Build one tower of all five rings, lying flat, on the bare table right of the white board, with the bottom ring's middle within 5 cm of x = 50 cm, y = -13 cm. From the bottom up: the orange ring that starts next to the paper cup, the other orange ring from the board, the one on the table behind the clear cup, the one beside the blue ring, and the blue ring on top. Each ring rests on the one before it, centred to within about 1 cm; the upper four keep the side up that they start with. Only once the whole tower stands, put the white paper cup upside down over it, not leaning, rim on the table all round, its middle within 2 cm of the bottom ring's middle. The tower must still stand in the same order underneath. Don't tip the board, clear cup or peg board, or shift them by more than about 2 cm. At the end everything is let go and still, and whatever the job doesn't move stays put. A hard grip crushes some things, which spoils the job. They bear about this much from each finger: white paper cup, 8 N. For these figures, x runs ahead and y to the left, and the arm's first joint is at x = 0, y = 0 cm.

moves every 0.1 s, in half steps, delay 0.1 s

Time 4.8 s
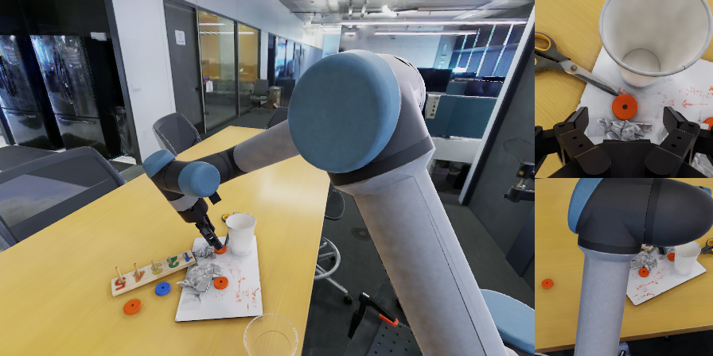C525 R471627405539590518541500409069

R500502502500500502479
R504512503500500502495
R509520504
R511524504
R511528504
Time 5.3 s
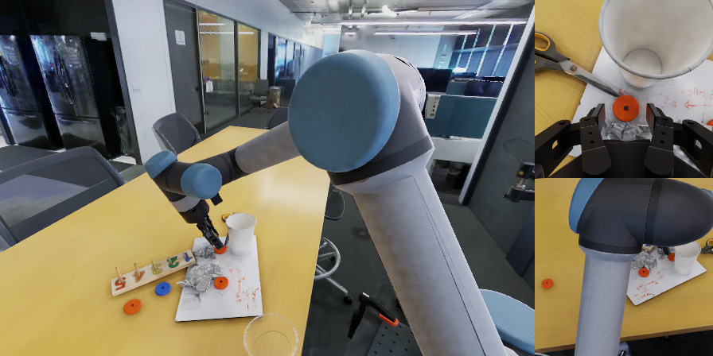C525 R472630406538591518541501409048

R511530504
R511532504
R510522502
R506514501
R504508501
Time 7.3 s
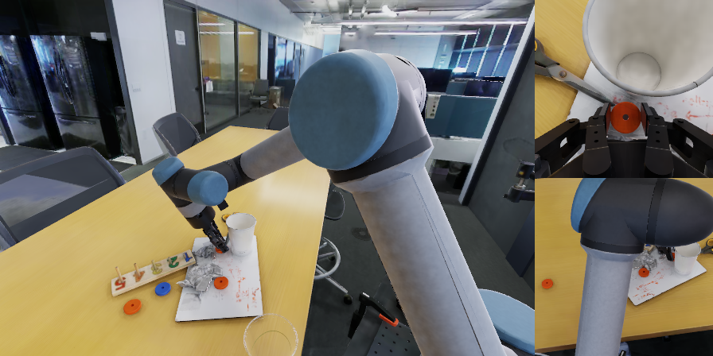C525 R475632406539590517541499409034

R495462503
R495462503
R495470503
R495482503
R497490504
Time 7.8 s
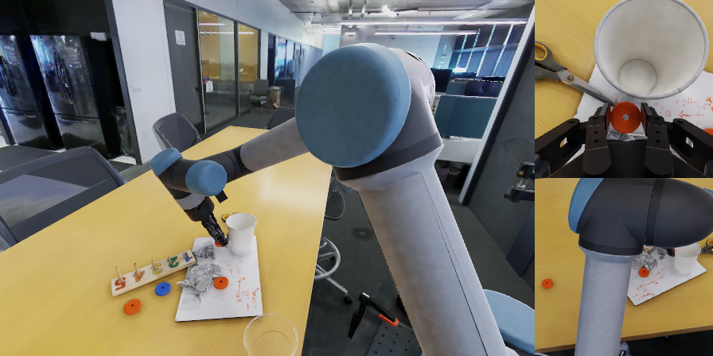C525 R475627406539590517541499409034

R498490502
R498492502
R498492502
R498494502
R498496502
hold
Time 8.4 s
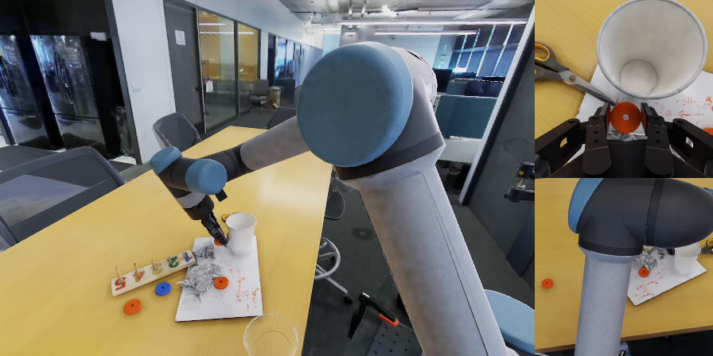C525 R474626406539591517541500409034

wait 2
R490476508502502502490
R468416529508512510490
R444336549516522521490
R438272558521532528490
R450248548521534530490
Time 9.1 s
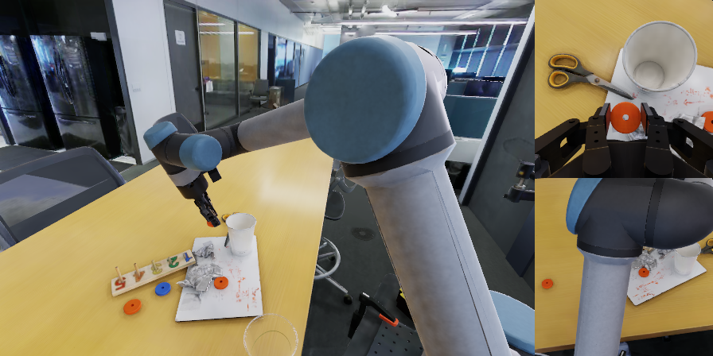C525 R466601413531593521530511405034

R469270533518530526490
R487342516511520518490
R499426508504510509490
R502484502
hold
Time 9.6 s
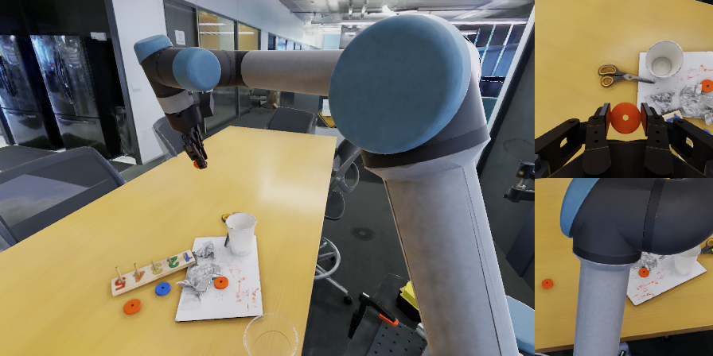C525 R462569417522594525514522404034

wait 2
R511514506498502500490
R539544521496512497490
R580588539491524494490
R623630549487536492490
R658660546483542491490
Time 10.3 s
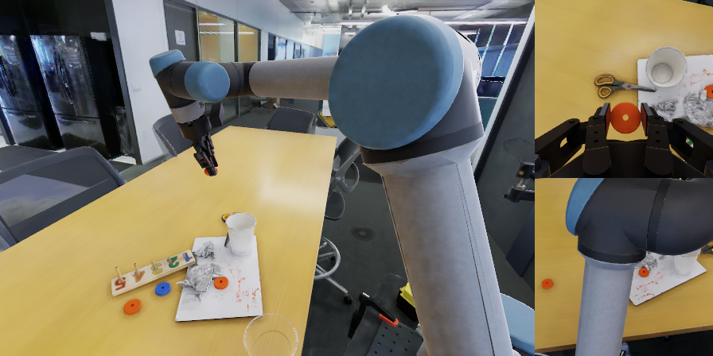C525 R474582423528595517502517402034

R686674531481548490490
R700676509481552490490
R698666484481552490490
R686648463481548490490
R657622452483542493490
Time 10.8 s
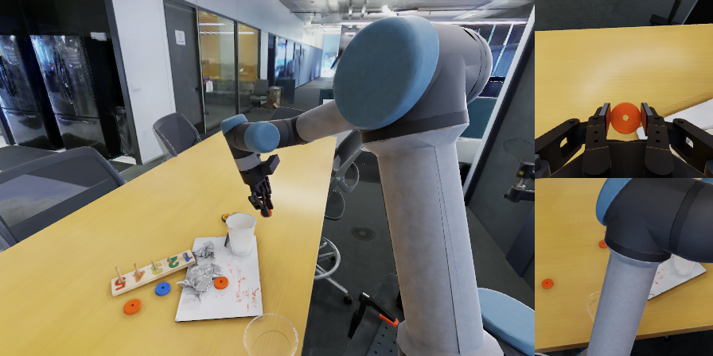C525 R518621424537593491465505407034

R621592451487534494490
R576556463493522497490
R534526482496510497490
R509506494
hold
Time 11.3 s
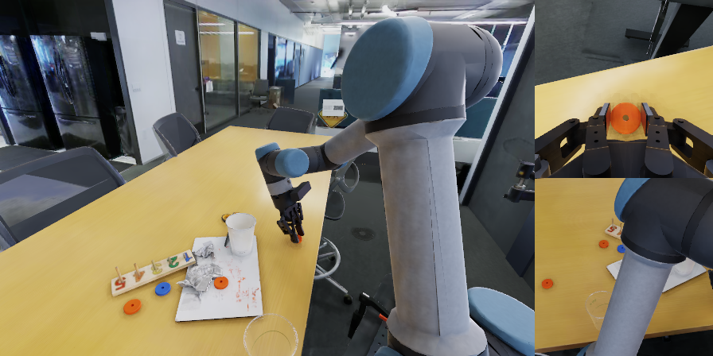C525 R534633418537591479450500413034

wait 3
R500510498
R500516498
R502518498
R502514498
R500512498
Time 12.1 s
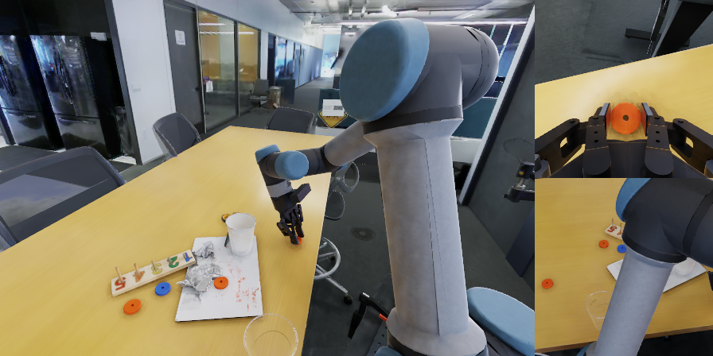C525 R534635417537591479450501413034

R500510498498500500514
R500508498498500500514
R500506498498498500514
R500504500500498500506
R500492500
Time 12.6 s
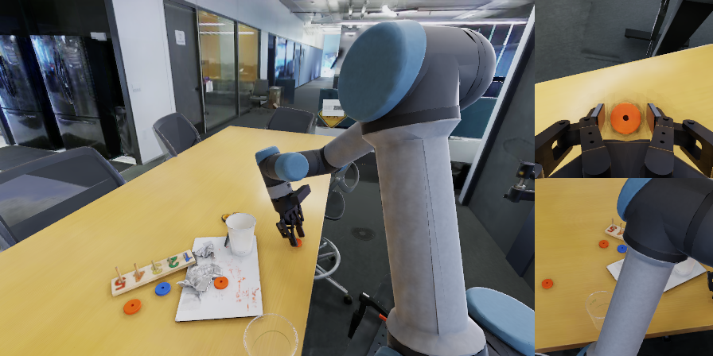C525 R534636417537591479451500413048

R500480500
R500468500
R500466502
R500476502
R500486502
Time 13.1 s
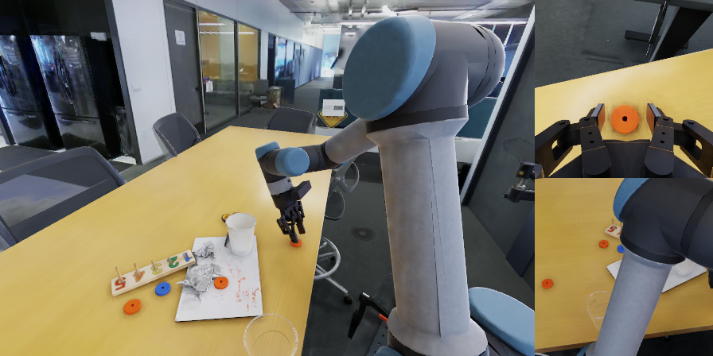C525 R534631417537590479451500413048

R499494504
R499494504
R500494502
R500496502
hold
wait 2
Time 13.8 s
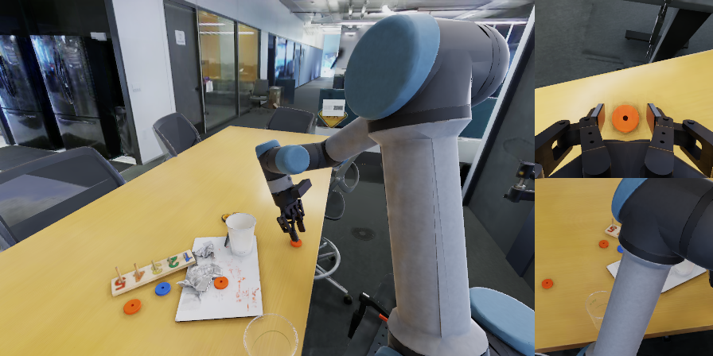C525 R534630417537591479451500413048

R484494487504504503500
R449484448515510507500
R407474397528518513500
R390468361533522518500
R400470359529522522500
R434480396519516516500
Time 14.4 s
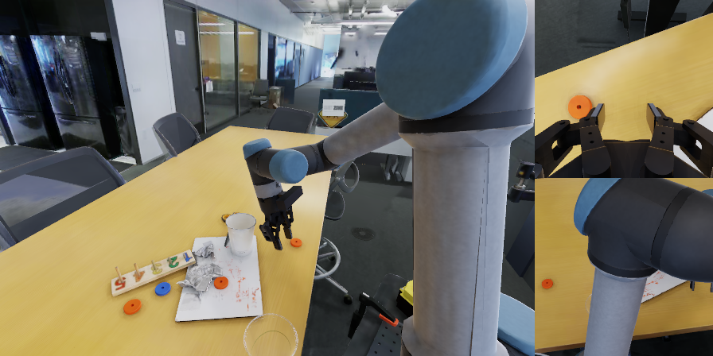C525 R517625396525596493439510421048

R469492447509508508500
R493500484
R501502496
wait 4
R456504484502500509500
R364514442508504524500
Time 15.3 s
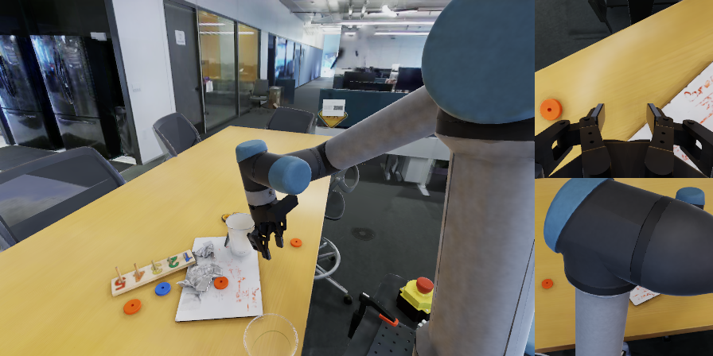C525 R512624389521598496436510424048

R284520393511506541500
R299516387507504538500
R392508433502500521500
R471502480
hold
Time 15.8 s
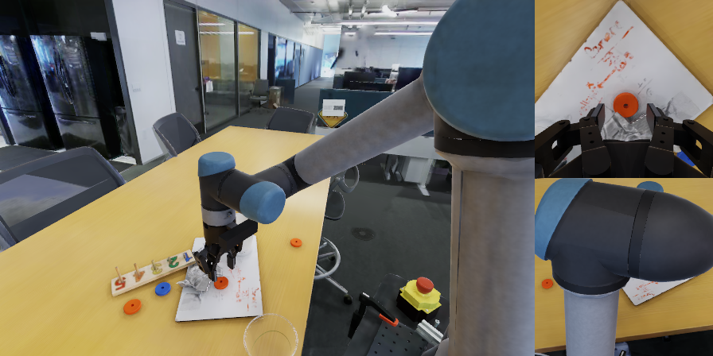C525 R480627372500600500434500425048

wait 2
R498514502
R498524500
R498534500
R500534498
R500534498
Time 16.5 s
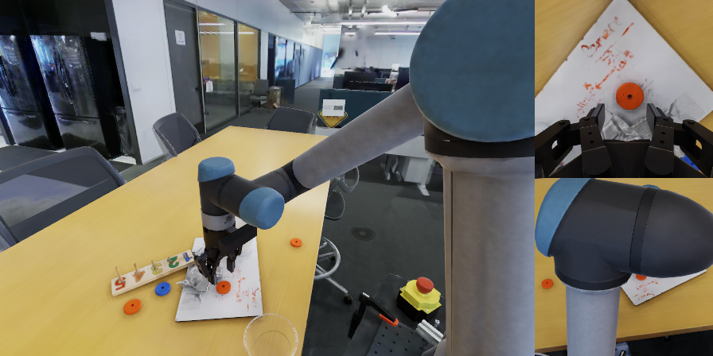C525 R479631372500600500433500425048

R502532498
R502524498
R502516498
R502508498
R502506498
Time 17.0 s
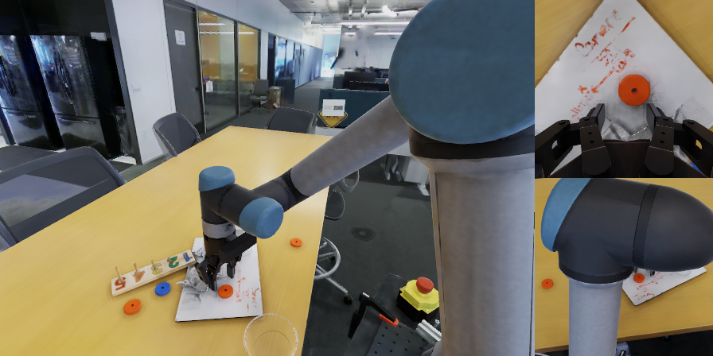C525 R479635372500600500434500425048

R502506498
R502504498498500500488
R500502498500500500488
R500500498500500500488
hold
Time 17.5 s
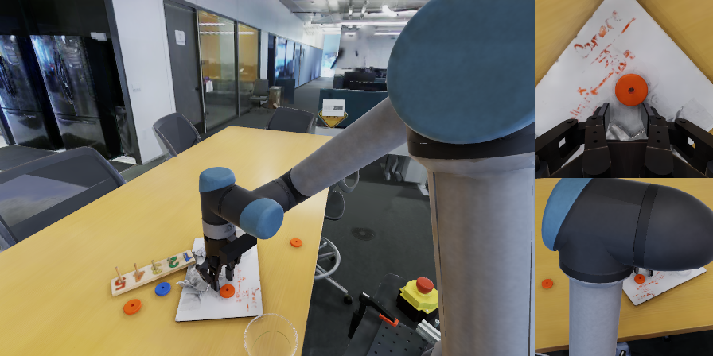C525 R479635372500600500434500425036

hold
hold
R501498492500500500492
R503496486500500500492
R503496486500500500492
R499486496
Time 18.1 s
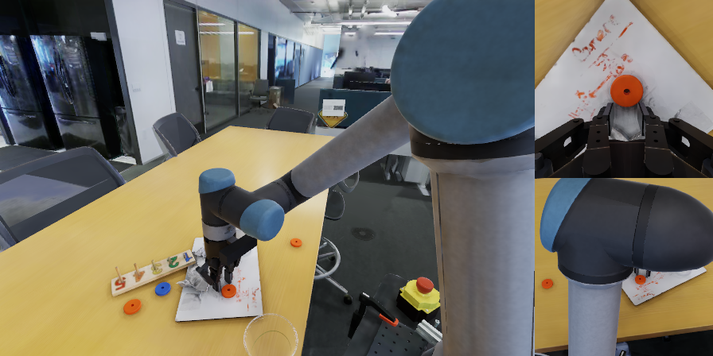C525 R480635370500600500434500425028

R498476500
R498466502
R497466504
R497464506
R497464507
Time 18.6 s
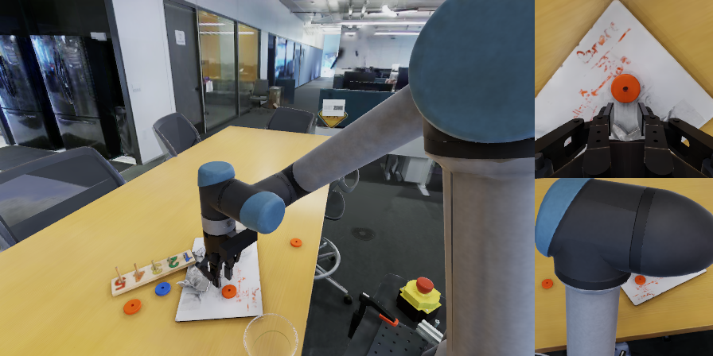C525 R480630370501600500434500425028

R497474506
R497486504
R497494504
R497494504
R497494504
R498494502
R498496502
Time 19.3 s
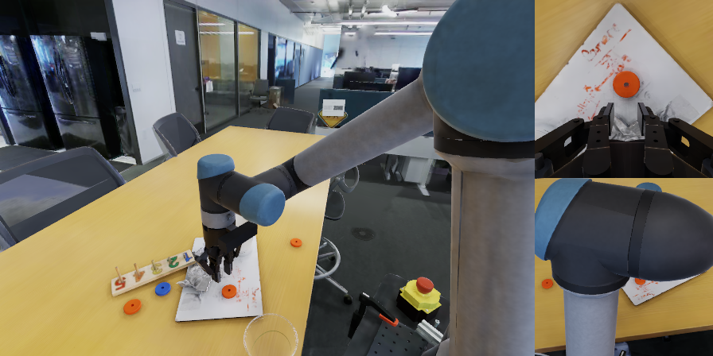C525 R480627371500600500434500425028

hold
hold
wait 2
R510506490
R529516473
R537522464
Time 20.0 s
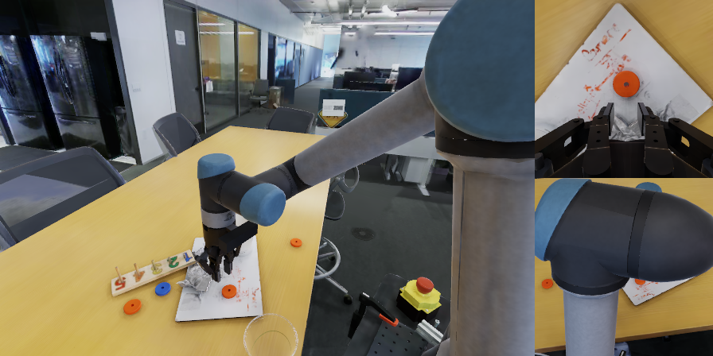C525 R481628370500600500434500425028

R525514474
R508506489
hold
hold
R501502496
R501502496
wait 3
R500502500500500500520
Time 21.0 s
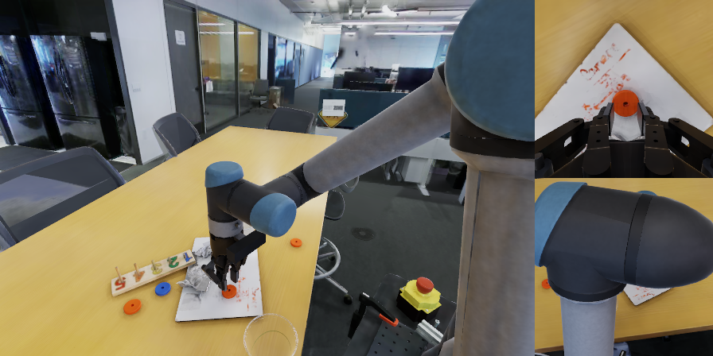C525 R484630366500600500434500425028

R502502498500500500520
R502504498500500500520
R500506500500500500507
R500514502
R500520500
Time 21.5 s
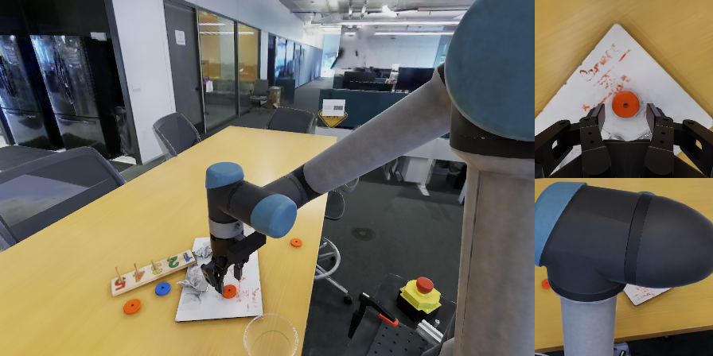C525 R484630366500600500434500425048

R500520500
R500518500
R500518500
R502520500
R500514500
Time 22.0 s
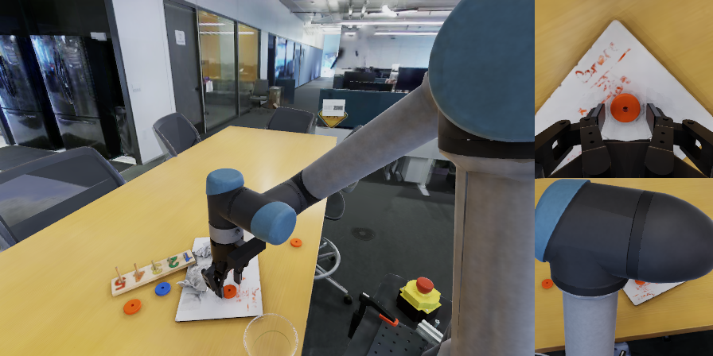C525 R484634366500600501434500425048

R502510500
R500506500
R502506500
R500504502
R500502502498500500488
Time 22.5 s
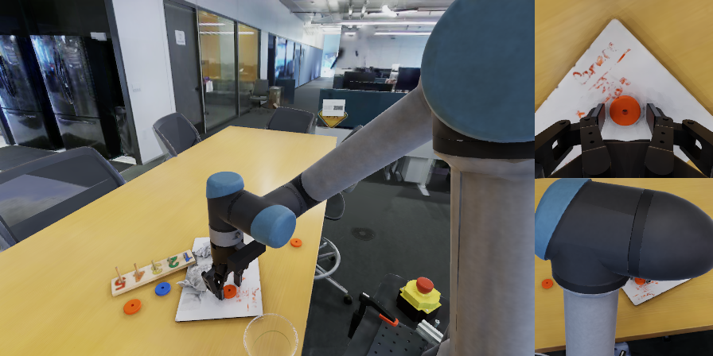C525 R485635366500600500434500425048

R500502502498500500488
R500502502500500500489
hold
hold
hold
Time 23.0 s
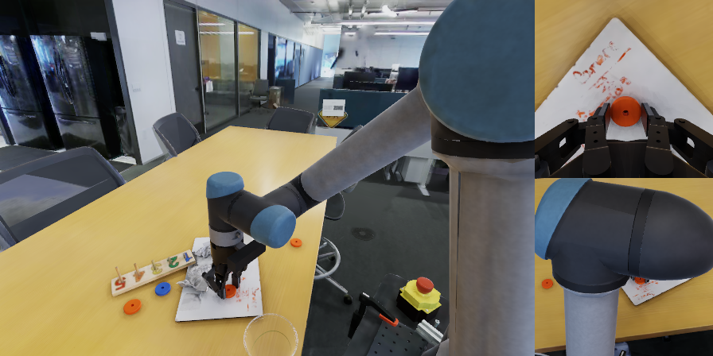C525 R484635366500600500434500425036

R500488500500500500492
R500478500500500500492
R500468500500500500492
R500466502500500500494
R498474502500500500494
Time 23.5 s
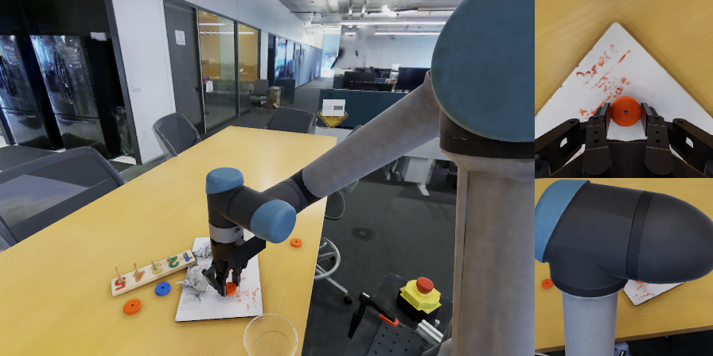C525 R485632366501600500434500425034

R498484502500500500494
R498494502
R498494502
R497494504
R498494502
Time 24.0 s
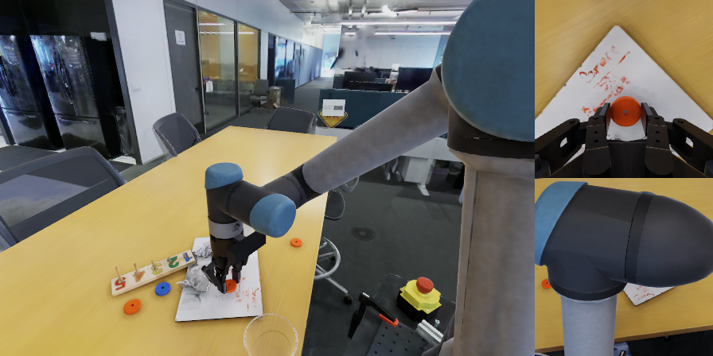C525 R485630366501600499434500425034

R498496502
hold
hold
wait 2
R512500521500504500490
R548498570502518500490
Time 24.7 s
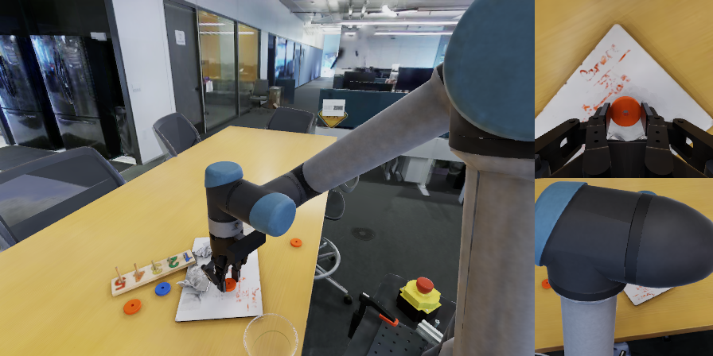C525 R485630367501600500433500425034

R596496628502536502490
R641496661500550502490
R663496661500554502490
R655498631500548500490
R611500582500532500490
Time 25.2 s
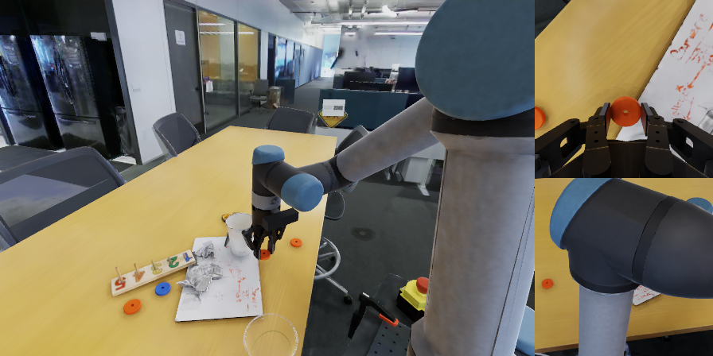C525 R513628399499600501412500453034

R555502535498514500490
R515502505
R503502496
hold
hold
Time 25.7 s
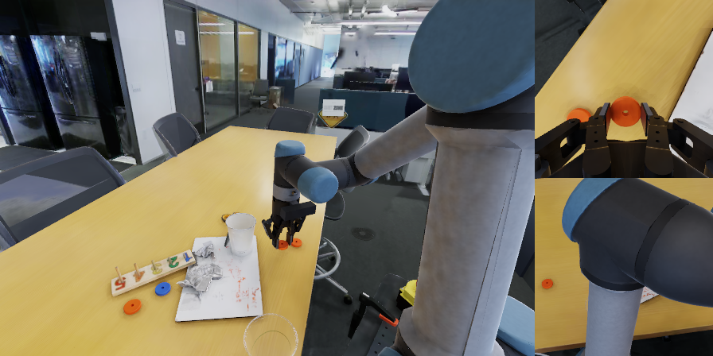C525 R520628403499600500409499458034

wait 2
R525508531500508500490
R573518589500524498490
R595524611500530498490
R566516573500520498490
R520506522
hold
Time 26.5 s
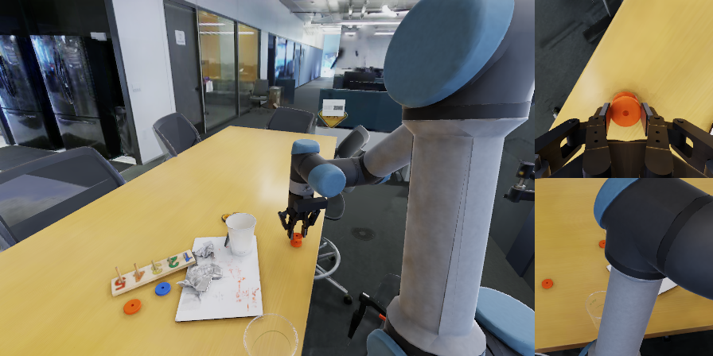C525 R533632417500600500404500471034

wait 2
R500508502
R500514500
R500516500
R500514498
R500512498
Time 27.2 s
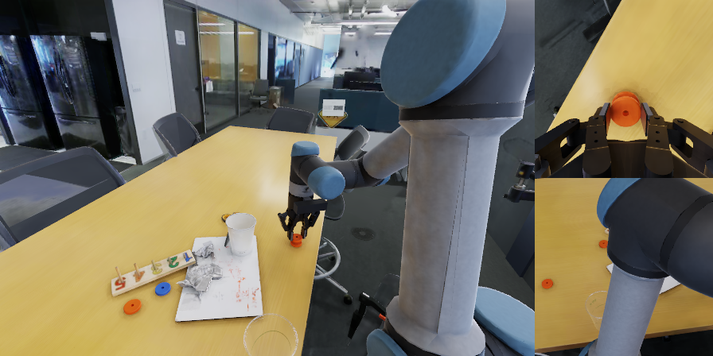C525 R533633418500600501404500471034

R501510496498500500514
R501506496498500500514
R501504496498500500514
R500504498500500500506
R500492498
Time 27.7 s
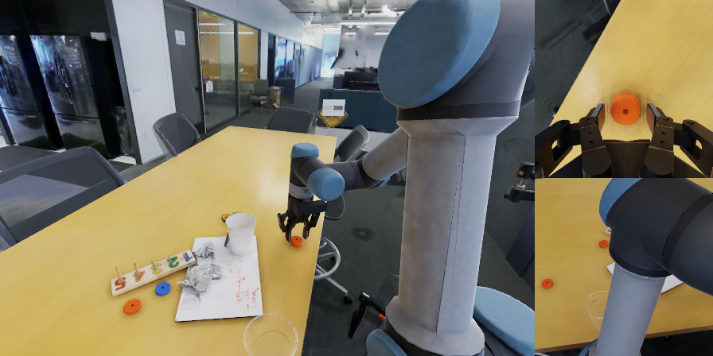C525 R533634418500600500404500471048

R500478500
R500468500
R500466500
R500478500
R500486502
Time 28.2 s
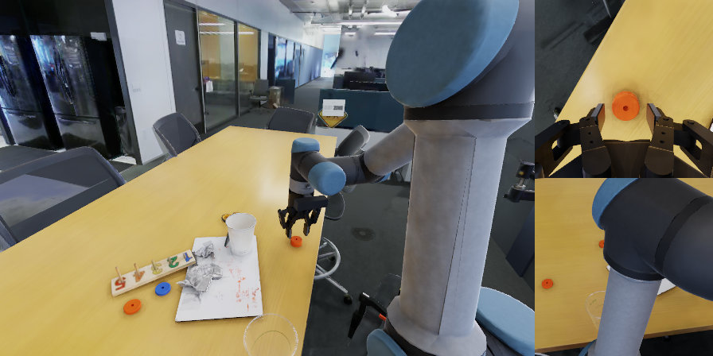C525 R533629417500600500404500471048

R499496504
R500496502
R500496502
R500496502
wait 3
R482498487500494500500
R439496446500480500500
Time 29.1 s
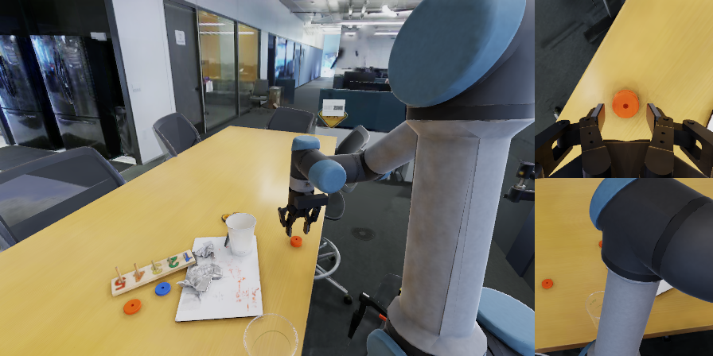C525 R532629417500600500404500471048

R392496394502464500500
R371496354502456498500
R385496350502458498500
R423498388502468498500
R466500443500484500500
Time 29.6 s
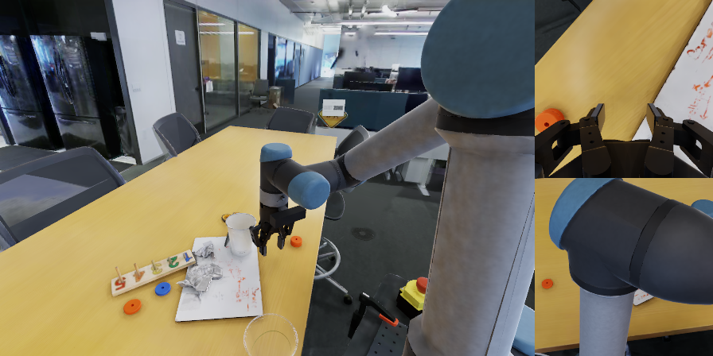C525 R508627390500600502417501444048

R493502482
R503502496
hold
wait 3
R489502492500496500500
R457502470500488500500
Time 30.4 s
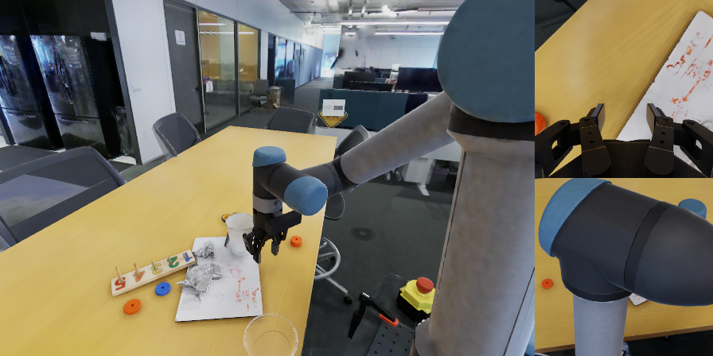C525 R507628388500600502418501443048

R414502437500474500500
R373502397500460500500
R347504358498450500500
R335506317498442500500
R339510283498440500500
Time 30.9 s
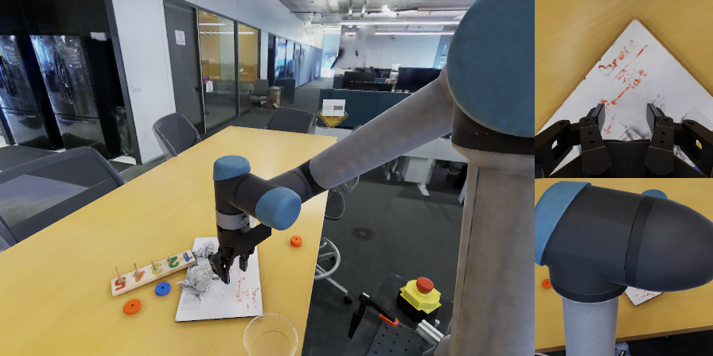C525 R480628363500600501440501420048

R356512258498438500500
R381514246498440500500
R410514251498444498500
R440516275500452498500
R464514320500462498500
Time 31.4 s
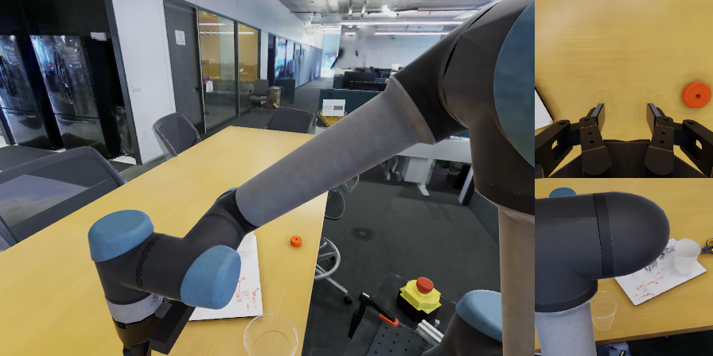C525 R455630308500600500481500402048

R483510385500476500500
R491506450498490500500
R496504487
R496502497
hold
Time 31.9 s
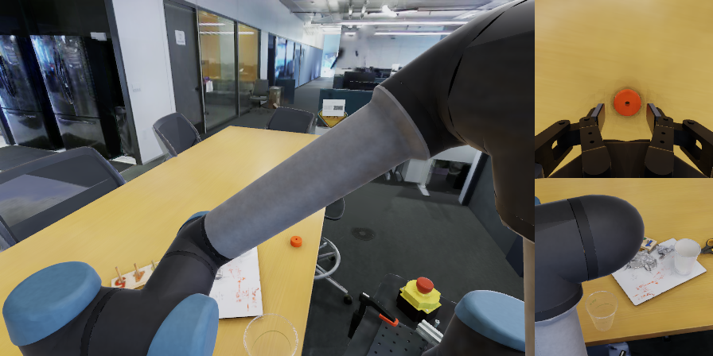C525 R453631294500600500491500400048

hold
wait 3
R502510498
R503518496
R505522495
R503520496
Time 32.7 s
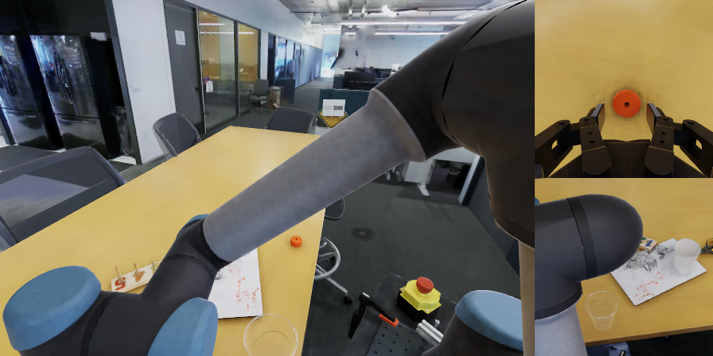C525 R452634294500600500491500400048

R504520499
R502520498
R504518499
R504512501
R504508501
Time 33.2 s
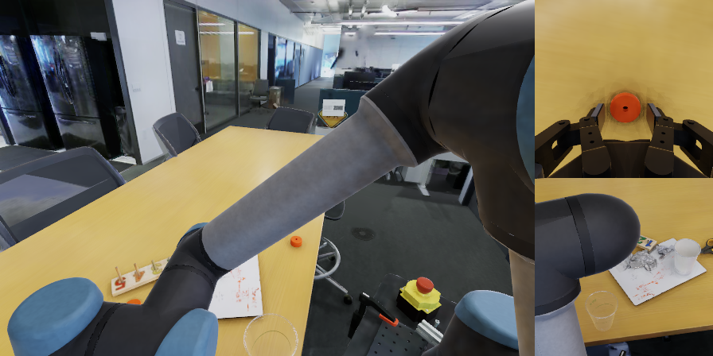C525 R452637293500600500491500400048

R504504501
R504504501
R504502501500500500488
R502502500500500500488
R502502500500500500488
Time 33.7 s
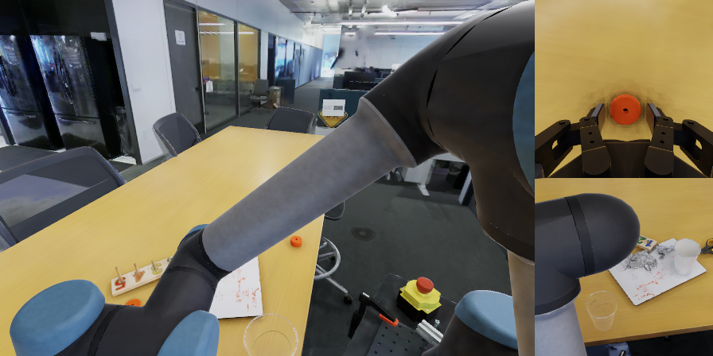C525 R453638293500600500491500400037

hold
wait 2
R500488500500500500492
R500476500500500500492
R500466500500500500492
R498464500502500500494
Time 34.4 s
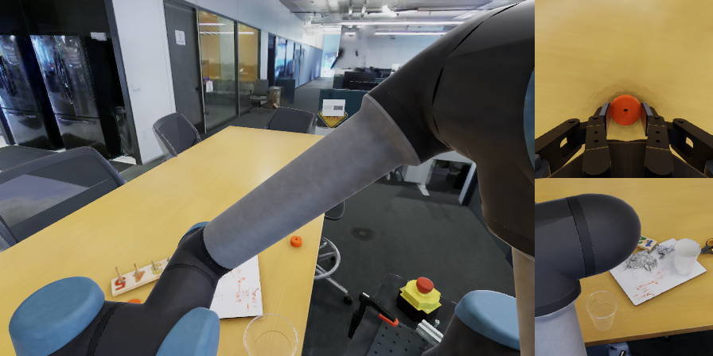C525 R453635293501600500491500400034

R496474501502500500494
R496484501500500502494
R496494501
R496494499
R496494501
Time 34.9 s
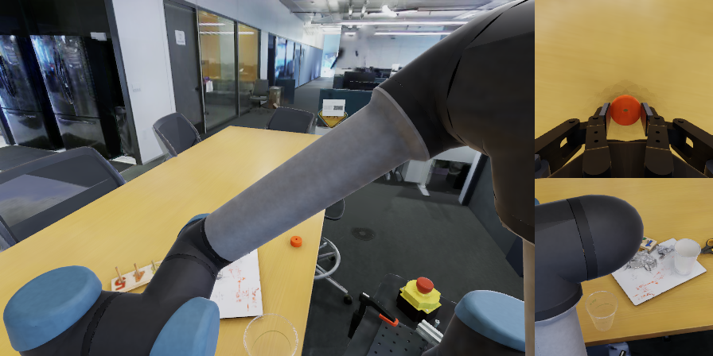C525 R453632293500600500491500400034

R496494501
R498496500
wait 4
R499498514502502500490
R504496554502510500490
R512494610502522498490
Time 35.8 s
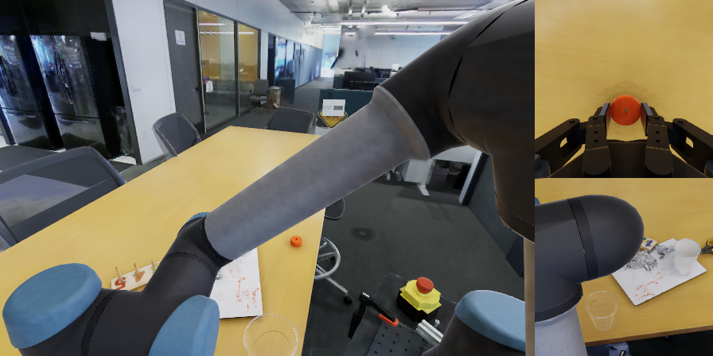C525 R453631296500600500490500401034

R528492664500534498490
R549490705500544498490
R575490732500552498490
R599490742502556498490
R624490739502558498490
